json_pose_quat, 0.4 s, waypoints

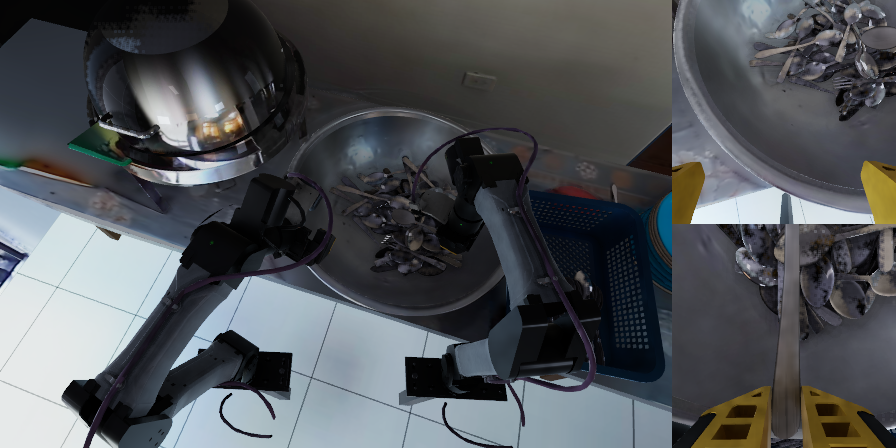R 244 -207 181, 1 -4 -100, 84 -55 3, 13. L 235 96 246, 56 -33 -76, -51 -86 0, 93. Camera -102 12 909, 46 3 -89, 4 -100 -1
{"right": {"position": [0.244, -0.207, 0.181], "rotation": [0.022, 0.879, 0.476, -0.006], "gripper": 0.013}, "left": {"position": [0.235, 0.096, 0.246], "rotation": [0.091, 0.905, -0.247, 0.335], "gripper": 0.093}}

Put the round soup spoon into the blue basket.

{"right": {"position": [0.205, -0.267, 0.222], "rotation": [0.062, 0.946, 0.309, 0.079], "gripper": 0.000}, "left": {"rotation": [0.091, 0.904, -0.247, 0.336]}}
